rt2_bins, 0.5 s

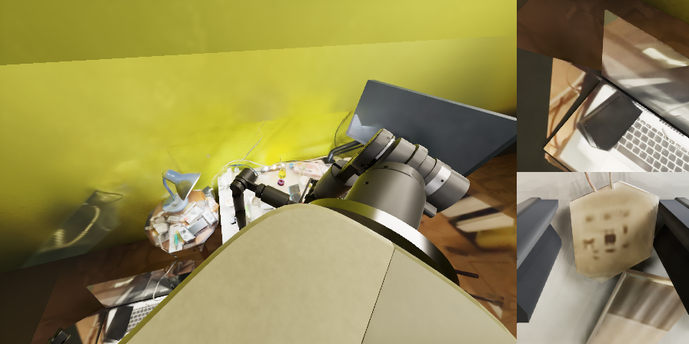R 434 -305 17, -1 0 -100, 80 -59 -1, 43. L 596 409 98, 74 1 -68, 1 -100 0, 78. Base. Head -49 46. Camera 98 -46 876, 46 -52 -72, -75 -67 0

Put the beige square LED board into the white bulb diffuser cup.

0 133 125 152 129 123 121 175 128 128 128 128 128 128 0 128 128 128 128 128
